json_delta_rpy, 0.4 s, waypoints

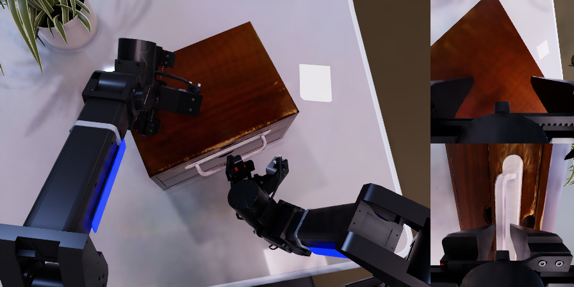R 333 -50 165, 82 14 -56, 55 9 83, 24. L 514 66 245, 45 -19 -87, 74 -46 48, 90. Camera 196 23 917, 24 -6 -97, -25 -97 0

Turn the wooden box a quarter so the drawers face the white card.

{"right": {"position": {"x": -25.0, "y": -14.2, "z": 14.3}, "rotation": {"roll": -0.8, "pitch": -0.1, "yaw": -0.7}, "grip": 0.53}, "left": {"position": {"x": 9.7, "y": 26.7, "z": 14.0}, "rotation": {"roll": 1.1, "pitch": 2.8, "yaw": -1.3}}}
